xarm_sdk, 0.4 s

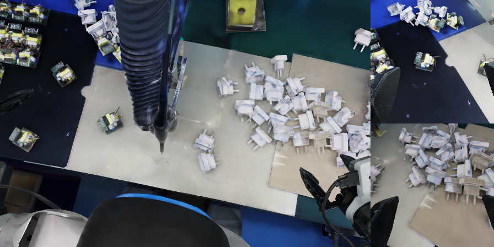R 195 -253 133, 64 44 -63, 46 -88 -14, 82. L 228 355 164, 69 -39 -61, -46 -89 5, 82. Camera 100 -6 718, 20 4 -98, 21 -98 0
right.set_servo_cartesian([195.1, -252.7, 133.4, -167.4, -49.9, 18.2])
right.set_gripper_position(850)
left.set_servo_cartesian([227.9, 354.9, 164.2, 175.2, -52.6, -23.6])
left.set_gripper_position(850)

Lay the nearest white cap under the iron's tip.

right.set_servo_cartesian([173.2, -186.0, 107.9, -163.6, -47.7, 16.1])
